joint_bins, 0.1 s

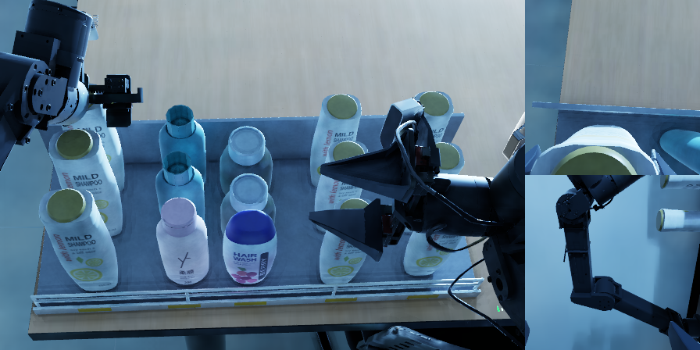R joints 7 82 57 33 -77 96, 316 -89 326, 8 100 1, 0 1 -100, 85. L joints -16 120 122 -57 -11 -14, 516 195 202, 57 3 -82, 5 -100 0, 68. Camera 5 1 872, 52 -4 -85, -1 -100 4

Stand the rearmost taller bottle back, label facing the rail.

128 128 128 128 128 128 254 128 129 133 124 128 128 208
